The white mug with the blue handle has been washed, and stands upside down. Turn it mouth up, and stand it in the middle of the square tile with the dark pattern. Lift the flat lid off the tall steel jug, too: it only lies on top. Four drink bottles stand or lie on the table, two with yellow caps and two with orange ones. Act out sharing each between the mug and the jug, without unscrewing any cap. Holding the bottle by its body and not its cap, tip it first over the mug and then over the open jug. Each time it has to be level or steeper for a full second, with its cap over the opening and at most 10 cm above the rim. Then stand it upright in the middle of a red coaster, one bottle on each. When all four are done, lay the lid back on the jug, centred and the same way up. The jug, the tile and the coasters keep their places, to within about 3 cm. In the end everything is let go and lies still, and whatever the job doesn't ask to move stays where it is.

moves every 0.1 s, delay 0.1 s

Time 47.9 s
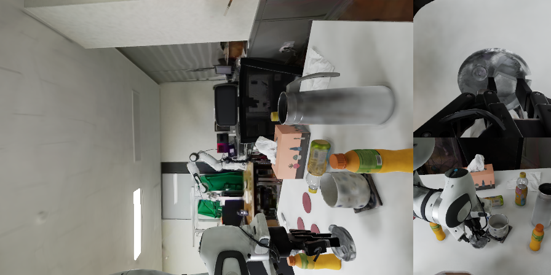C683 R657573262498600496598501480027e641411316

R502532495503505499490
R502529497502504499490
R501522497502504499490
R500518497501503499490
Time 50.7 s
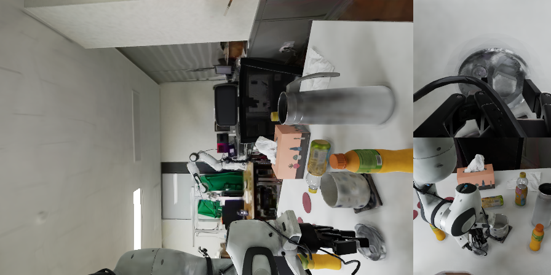C683 R658589261500600500597500474042e643423300

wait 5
R496489498501501499500
R492478497502502498500
R481462491504505494500
R473448488507508491500
R462438483510512487540
R454433481511514486540
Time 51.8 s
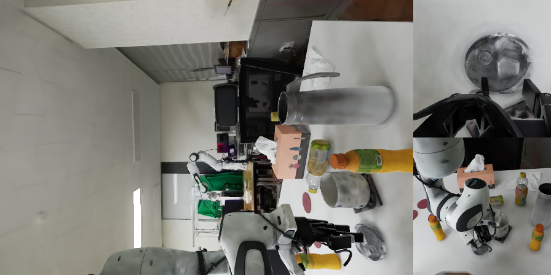C683 R655585257504600502595497470042e637420301

R452435478512515485540
R455440476512515485529
R459447474513516485517
R461453471513517486506
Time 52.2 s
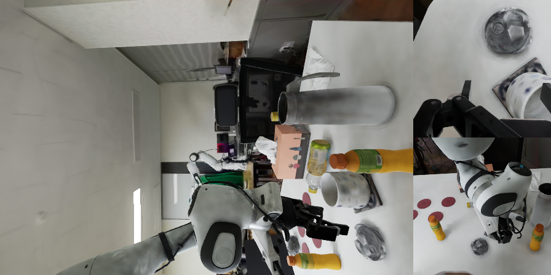C683 R637565249522597512587486452081e618410310

R463463472513516488500
R466470472512515489500
R471477476512513491500
R471485475513514491500
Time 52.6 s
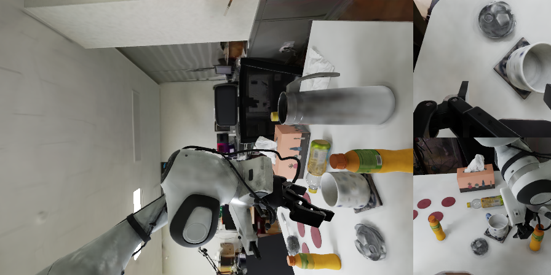C683 R626553241536592517577481439084e612408312

R470491473514515492500
R471495473514514493500
R469501471515515492500
R467504469517515492500
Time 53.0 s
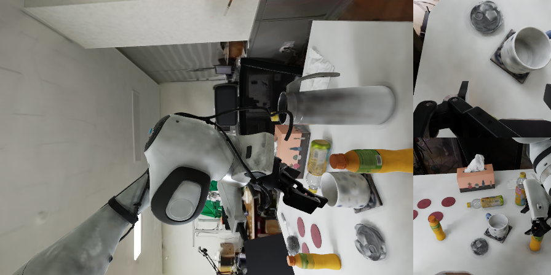C683 R616547233548585520566481427084e606412307

R469507472516514493500
R468515473517514493500
R468522475517515492500
R472523479517513493500
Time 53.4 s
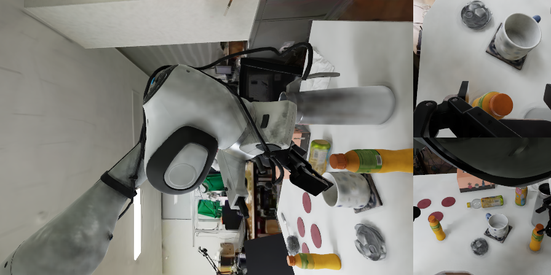C683 R607547225558578523554484417084e599420299

R475527483516512494500
R480526487515510495500
R485524491514509496500
R487520494513508497500
